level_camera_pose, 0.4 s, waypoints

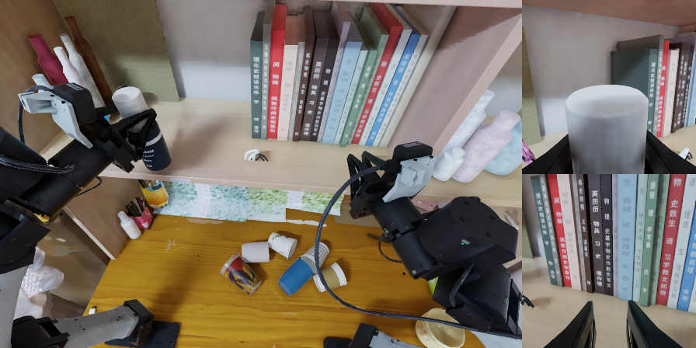R 176 308 316, -28 -11 95, 96 0 28, 26. L -198 244 359, 53 -20 82, 84 -1 -54, 41. Camera 868, 1 74 68, 100 -1 0
R544577329472489595596500528026 L451561340553480582584499446041

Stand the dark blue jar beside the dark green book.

R544577329471489595596500529026 L478563372558482579581500441000
